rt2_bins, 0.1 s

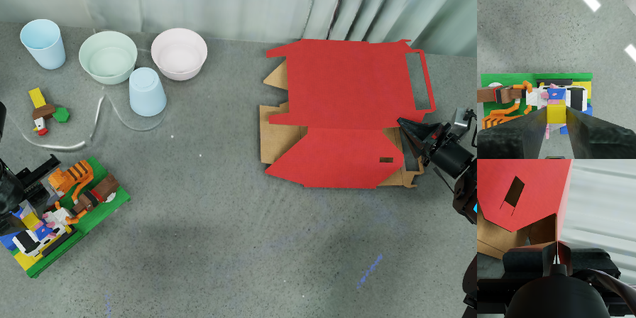R 587 -402 89, 75 64 -17, 2 23 97, 3. L 364 264 163, -11 -11 -99, -68 73 -1, 20. Camera 168 6 853, 40 -9 -91, -2 -100 8

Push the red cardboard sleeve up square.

0 128 128 128 128 128 128 255 127 138 128 128 128 119 232
